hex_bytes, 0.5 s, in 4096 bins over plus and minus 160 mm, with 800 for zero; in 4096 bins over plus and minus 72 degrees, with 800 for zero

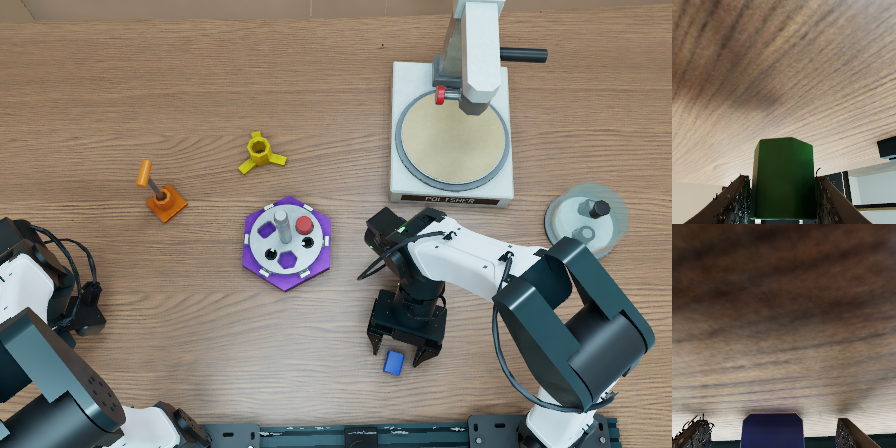R 97 888 105, -16 82 -54, 96 0 -29, 54. L -443 852 95, -48 78 -40, 62 -3 -79, 28. Camera 903, 1 94 33, 100 -1 0

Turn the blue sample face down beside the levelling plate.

7FD8038127F97FD80963A7D58537C87EA804813FFF
